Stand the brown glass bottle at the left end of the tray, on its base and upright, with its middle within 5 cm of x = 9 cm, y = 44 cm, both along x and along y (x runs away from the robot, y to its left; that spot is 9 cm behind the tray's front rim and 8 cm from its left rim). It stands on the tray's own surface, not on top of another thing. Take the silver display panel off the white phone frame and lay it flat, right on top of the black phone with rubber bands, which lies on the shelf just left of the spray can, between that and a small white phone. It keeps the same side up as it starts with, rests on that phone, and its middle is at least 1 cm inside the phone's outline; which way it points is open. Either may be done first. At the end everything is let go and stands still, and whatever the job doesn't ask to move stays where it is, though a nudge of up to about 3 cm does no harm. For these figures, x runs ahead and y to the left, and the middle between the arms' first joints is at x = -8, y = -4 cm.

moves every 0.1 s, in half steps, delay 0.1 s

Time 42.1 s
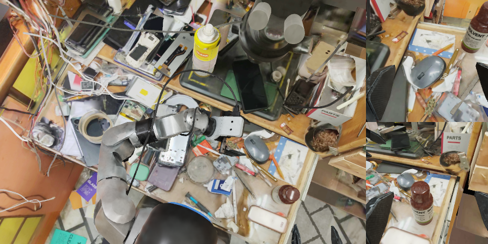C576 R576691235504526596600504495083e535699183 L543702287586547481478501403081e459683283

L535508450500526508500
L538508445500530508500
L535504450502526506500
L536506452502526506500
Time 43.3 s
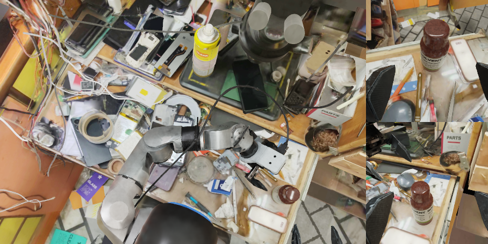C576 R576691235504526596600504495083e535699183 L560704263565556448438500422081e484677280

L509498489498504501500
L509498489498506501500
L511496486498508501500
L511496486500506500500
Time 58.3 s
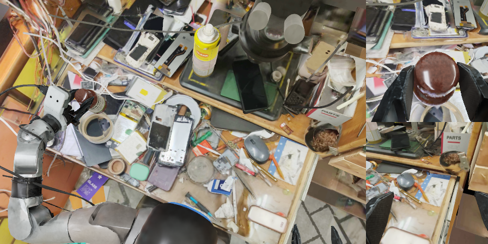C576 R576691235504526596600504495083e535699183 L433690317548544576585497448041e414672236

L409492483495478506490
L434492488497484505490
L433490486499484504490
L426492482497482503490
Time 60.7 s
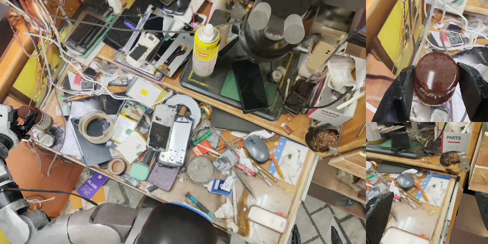C576 R576691235504526596600504495083e535699183 L392699308515555582599498483041e414671234

L493498496
L493498496
L493498498
L493498498
L493498498
L493498498
L493496498
L495498497
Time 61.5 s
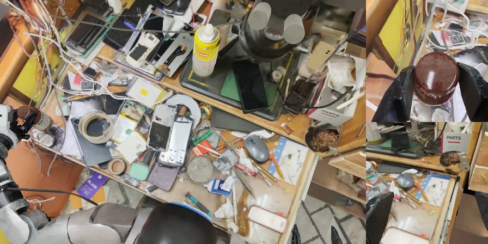C576 R576691235504526596600504495083e535699183 L392699308515556582599498483041e414671234

L495498497
L497498497
L497498497
L497498497
L498498499
L498498499
L498496499
L498496499
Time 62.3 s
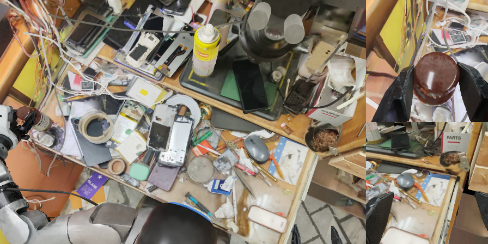C576 R576691235504526596600504495083e535699183 L392699308514556581599499484041e414670234

L498496501
L498496501
L498496501
L498496501
L498496501
L498496501
L498496501
L498502501
L498508501
L498512499
L497518497
L496520495
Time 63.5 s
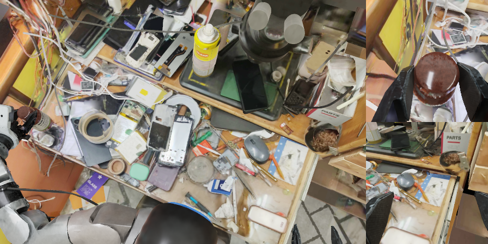C576 R576691235504526596600504495083e535699183 L392700308515556582599499483041e414671234

L497520497
L497520497
L497520497
L497518497
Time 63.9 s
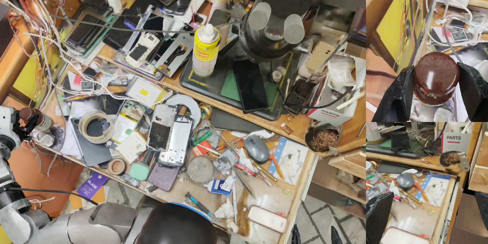C576 R576691235504526596600504495083e535699183 L392703308514556582599499483041e414672234

L497518497
L497520497
L497520497
L496520495
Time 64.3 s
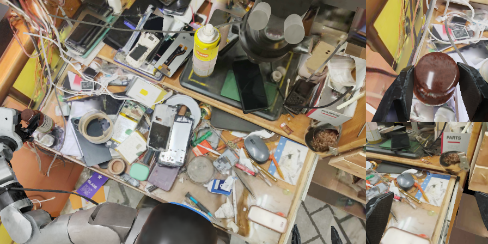C576 R576691235504526596600504495083e535699183 L391705308514556582599499483041e414674234

L497520497
L499518496
L499518496
L499520496
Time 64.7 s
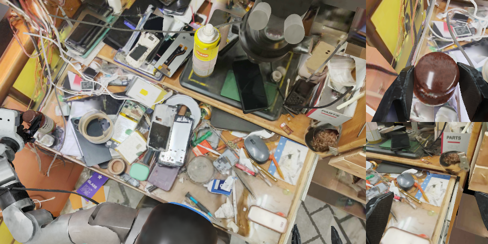C576 R576691235504526596600504495083e535699183 L391708308514556582599499483041e415675234

L499518498
L499516496
L499516496
L498516499
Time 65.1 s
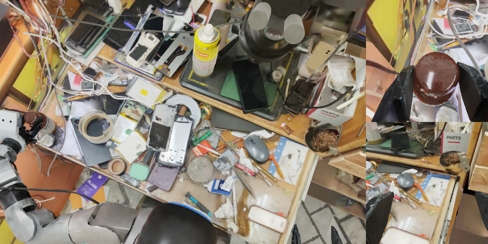C576 R576691235504526596600504495083e535699183 L391710307514556582599499483041e415676234

L499516498
L499514498
L501514498
L501516496
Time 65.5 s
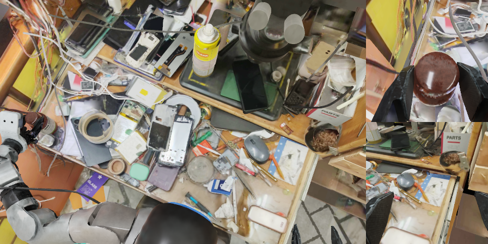C576 R576691235504526596600504495083e535699183 L391712308514555582599500483041e415677235

L500520494
L498524492
L500500500500500500490
L500500500
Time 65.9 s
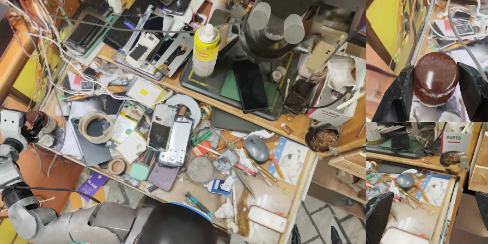C576 R576691235504526596600504495083e535699183 L391711309514553583598501482041e415678235

hold
hold
hold
L500502500500500500540
L500502500500500500540
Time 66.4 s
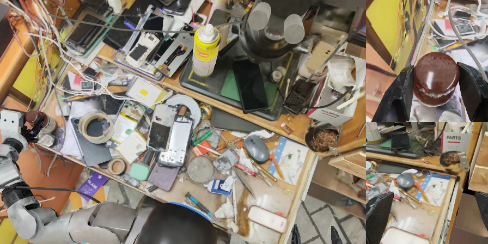C576 R576691235504526596600504495083e535699183 L391712309514554583598501483043e415678235

L502502499500500500537
L501504498500500500516
hold
L499504496
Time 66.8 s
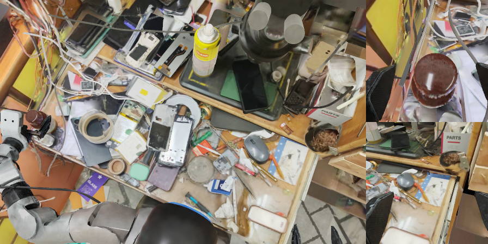C576 R576691235504526596600504495083e535699183 L391711309514553583598501483081e415678235

L499504498
L499504498
L499494488
L498484478
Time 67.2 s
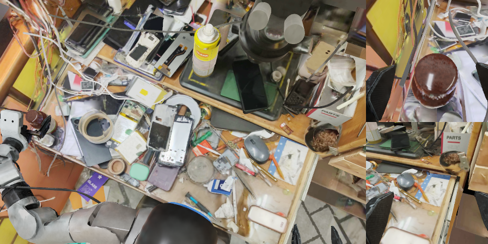C576 R576691235504527596600504495083e535699183 L391711309514553584598501483081e415678235

L496464466
L496452457
L495448456
L498446459
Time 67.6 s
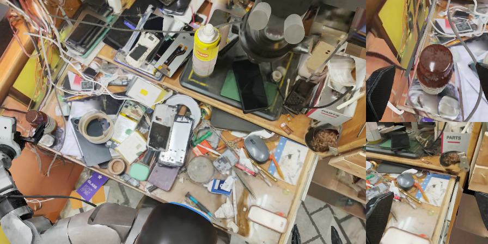C576 R576691235504527596600504495083e535699183 L390705302513555583599502483081e415674229

L499456467
L498468471
L497482484
L497492490
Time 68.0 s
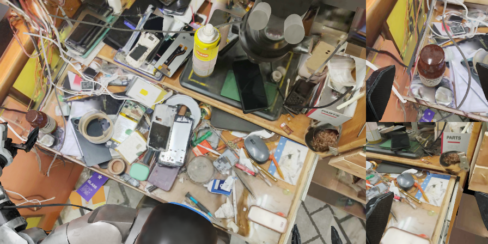C576 R576691235504527596600504495083e535699183 L389698297514553583598502482081e415670224

L498500494
L498502492
L496502493
L496502493
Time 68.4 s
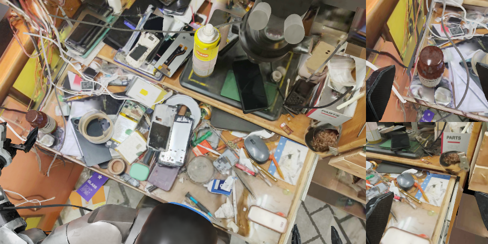C576 R576691235504527596600504495083e535699183 L390697297514553584598502482081e415670224

L496504493
L496502493
L496504493
L496504493
L496504493
L496504493
L496504493
L496502493
L496502495
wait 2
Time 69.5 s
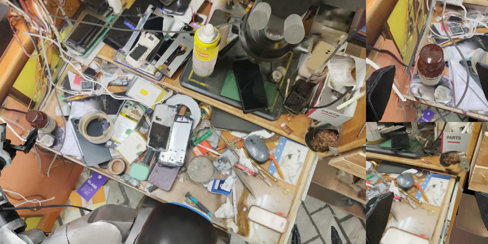C576 R576691235504527596600504495083e535699183 L389698297514553583598502482081e415670224

hold
hold
hold
hold
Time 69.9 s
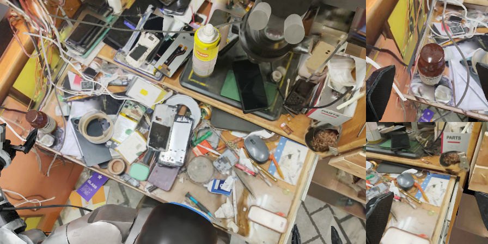C576 R576691235504527596600504495083e535699183 L389698296514553583598501483081e415670224

hold
hold
hold
hold
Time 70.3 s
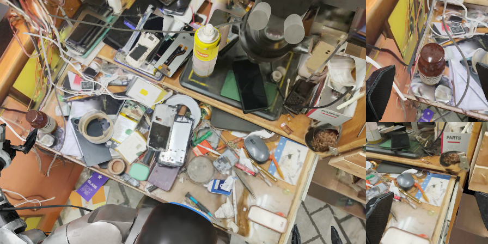C576 R576691235504527596600504495083e535699183 L389698296514553583598501483081e415670224

hold
hold
hold
hold
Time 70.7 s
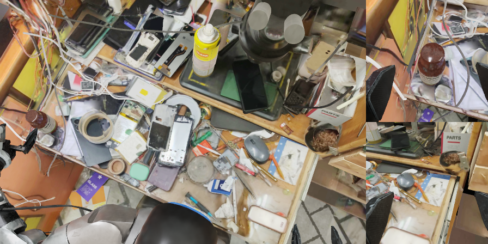C576 R576691235504527596600504495083e535699183 L389698296514553583598501483081e415670224

done
